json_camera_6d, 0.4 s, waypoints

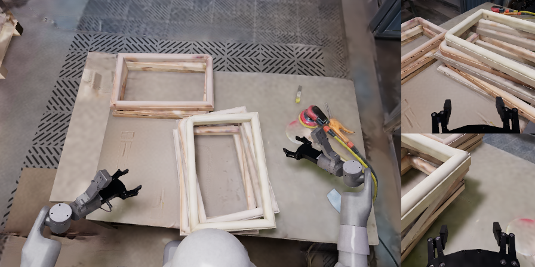R 373 46 1205, -58 -37 73, 75 -60 29, 71. L -244 165 1046, 66 -34 67, 67 68 -31, 71. Camera 1314, 0 -41 -91
{"right": {"position": [0.373, 0.046, 1.205], "rotation": [-0.332, -0.707, -0.624, 0.746, -0.602, 0.285], "gripper": 0.071}, "left": {"position": [-0.244, 0.165, 1.046], "rotation": [0.343, -0.652, -0.677, 0.668, 0.676, -0.312], "gripper": 0.071}}

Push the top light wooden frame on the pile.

{"right": {"position": [0.326, -0.008, 1.254], "rotation": [-0.353, -0.644, -0.679, 0.652, -0.690, 0.314], "gripper": 0.071}, "left": {"position": [-0.159, 0.217, 1.110], "rotation": [0.354, -0.565, -0.745, 0.487, 0.792, -0.369], "gripper": 0.071}}
